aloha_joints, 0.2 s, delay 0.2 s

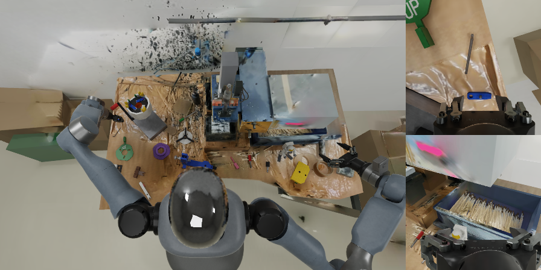R joints -120 39 108 93 37 -24 -76, 294 -572 282, 70 40 -60, 49 -87 -2, 103. L joints 135 51 -36 -55 61 -22 -31, 578 508 16, 25 -8 -97, 29 96 -1, 58. Camera -16 -15 1283, 36 1 -93, -1 -100 -1
[2.360, 0.888, -0.627, -0.962, 1.070, -0.383, -0.535, 0.56, -2.090, 0.682, 1.882, 1.624, 0.644, -0.421, -1.334, 1.00]

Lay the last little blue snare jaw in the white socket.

[2.373, 0.891, -0.632, -0.951, 1.066, -0.382, -0.535, 0.58, -2.090, 0.682, 1.882, 1.624, 0.644, -0.421, -1.334, 1.00]
